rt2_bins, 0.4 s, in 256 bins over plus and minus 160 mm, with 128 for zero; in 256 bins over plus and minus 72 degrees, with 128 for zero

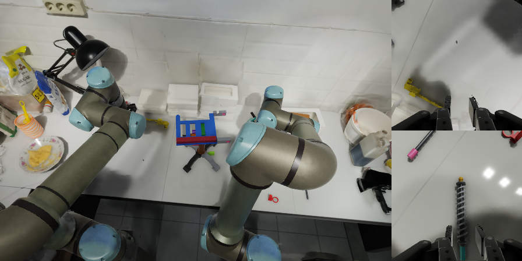R 504 -375 70, -23 -15 -96, -55 84 0, 35. L 476 288 248, 19 3 -98, -45 89 -6, 27. Camera -96 -38 1053, 56 2 -83, 6 -100 2

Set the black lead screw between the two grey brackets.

0 117 121 117 128 128 128 154 128 128 128 128 128 128 175
